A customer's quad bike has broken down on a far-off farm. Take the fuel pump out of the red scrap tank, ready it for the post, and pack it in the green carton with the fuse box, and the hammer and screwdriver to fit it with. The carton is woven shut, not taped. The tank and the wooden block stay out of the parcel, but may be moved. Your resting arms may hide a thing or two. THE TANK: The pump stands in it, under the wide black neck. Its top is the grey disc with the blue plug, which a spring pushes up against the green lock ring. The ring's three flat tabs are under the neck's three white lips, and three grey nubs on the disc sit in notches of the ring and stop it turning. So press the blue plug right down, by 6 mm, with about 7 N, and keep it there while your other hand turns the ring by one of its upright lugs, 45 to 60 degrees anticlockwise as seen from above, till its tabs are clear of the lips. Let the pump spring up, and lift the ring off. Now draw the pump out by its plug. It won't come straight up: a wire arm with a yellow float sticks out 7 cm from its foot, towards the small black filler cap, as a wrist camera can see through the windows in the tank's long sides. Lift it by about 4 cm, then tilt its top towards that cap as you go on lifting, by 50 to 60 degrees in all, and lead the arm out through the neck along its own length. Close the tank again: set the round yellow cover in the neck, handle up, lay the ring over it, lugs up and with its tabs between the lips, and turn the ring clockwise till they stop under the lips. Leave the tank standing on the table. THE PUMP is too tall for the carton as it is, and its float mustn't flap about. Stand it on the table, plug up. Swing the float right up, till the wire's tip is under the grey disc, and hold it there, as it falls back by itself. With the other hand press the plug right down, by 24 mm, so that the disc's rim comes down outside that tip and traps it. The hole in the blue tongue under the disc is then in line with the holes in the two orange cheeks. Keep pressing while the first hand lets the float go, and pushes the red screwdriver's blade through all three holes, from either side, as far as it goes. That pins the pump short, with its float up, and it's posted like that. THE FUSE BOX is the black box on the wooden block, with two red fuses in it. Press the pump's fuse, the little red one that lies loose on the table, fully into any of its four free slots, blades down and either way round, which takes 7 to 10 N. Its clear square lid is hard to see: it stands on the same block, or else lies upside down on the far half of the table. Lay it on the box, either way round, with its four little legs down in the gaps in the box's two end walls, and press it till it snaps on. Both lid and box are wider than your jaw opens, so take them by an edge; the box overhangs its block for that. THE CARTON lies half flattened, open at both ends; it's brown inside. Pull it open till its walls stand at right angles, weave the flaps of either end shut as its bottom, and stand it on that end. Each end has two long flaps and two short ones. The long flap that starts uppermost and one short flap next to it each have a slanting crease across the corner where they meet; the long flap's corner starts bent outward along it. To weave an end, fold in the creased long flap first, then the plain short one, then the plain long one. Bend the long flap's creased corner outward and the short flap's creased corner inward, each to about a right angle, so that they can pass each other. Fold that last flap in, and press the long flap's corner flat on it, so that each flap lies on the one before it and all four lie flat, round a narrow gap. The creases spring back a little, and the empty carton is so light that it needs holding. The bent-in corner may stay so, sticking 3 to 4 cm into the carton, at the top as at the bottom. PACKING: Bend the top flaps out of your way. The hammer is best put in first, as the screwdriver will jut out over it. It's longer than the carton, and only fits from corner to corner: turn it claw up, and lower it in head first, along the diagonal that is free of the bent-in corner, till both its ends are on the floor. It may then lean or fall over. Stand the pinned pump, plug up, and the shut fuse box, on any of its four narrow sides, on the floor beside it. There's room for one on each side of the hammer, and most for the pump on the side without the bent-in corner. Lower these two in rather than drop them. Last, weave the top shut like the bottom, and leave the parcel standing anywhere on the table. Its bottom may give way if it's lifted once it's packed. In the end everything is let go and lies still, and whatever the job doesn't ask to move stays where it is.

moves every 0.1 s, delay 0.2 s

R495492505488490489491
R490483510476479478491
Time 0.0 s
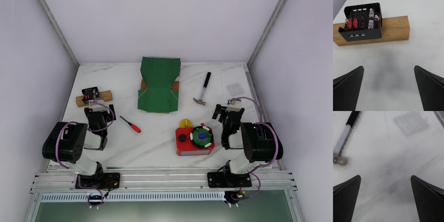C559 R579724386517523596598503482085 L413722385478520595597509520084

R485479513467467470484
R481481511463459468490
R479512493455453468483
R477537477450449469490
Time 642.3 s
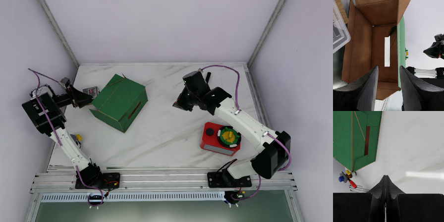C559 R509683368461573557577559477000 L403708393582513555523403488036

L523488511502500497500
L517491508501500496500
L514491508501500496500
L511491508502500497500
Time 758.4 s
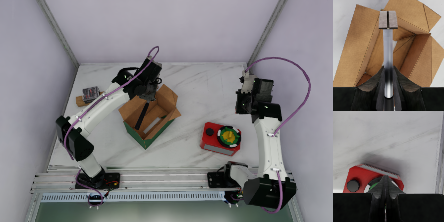C559 R578684366496570571600502503000 L482681378520578560595500468012

R502501499 L496482513508494496490
R502501499 L495482513508494496490
R502501499 L495482513508494496490
R502501499 L495482513508494496490
R502501499 L496482513508494496490
R502501499 L496482513508494496490
L496482513508495496490
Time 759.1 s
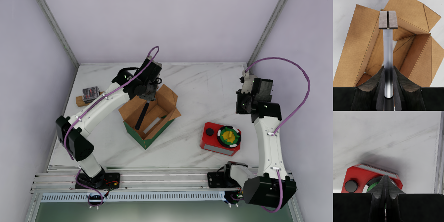C559 R579685366499571570600501501000 L482681378520578560595500468012

L497482512508496496490
L498483511508496496490
L498483511508496496490
L498483511508496496490
L499483511508496496490
L499483511507497496490
L499483511507497496490
L499483510507497496490
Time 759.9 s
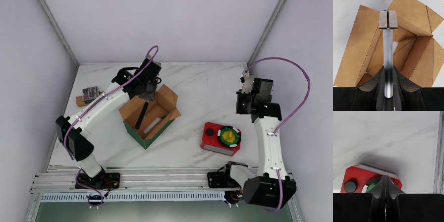C559 R580685366500571570600500500000 L482680379519577561595501470012

L499483510507497496490
L499484510507497496490
L499484510507497496490
L499484510507497496490
L499484510507497496490
L499484510507497496490
L499484510507497496490
L499485508506497496490
L500487505505498497490
L500489502504499497490
L500490501503499498490
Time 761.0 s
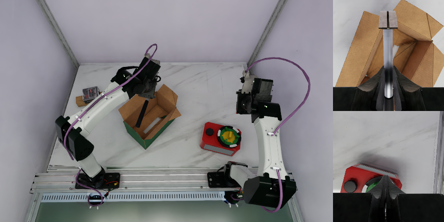C559 R580685366500571570600500500000 L481679381518575563596500472012

L500490500503500498490
L500490500503500498490
L500490500503500498490
L500491500503500498490
L500491500503500498490
L500491500503500498490
L500491500502500498490
L500491499502500498490
L500491499
L500492499
L499491499
L499491499
L500492499
L500492499
L501503499497500499490
L502515499492500500490
L504527499488499501490
L505539497483500502490
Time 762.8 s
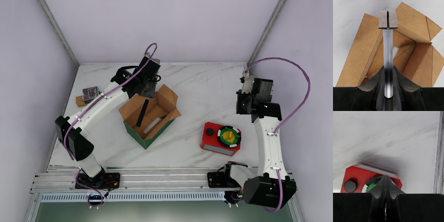C559 R580685366500572570600500500000 L481678381519574565596500472012

L506547495481501503490
L505547491481502503490
L503539491484502502490
L502534490486502502490
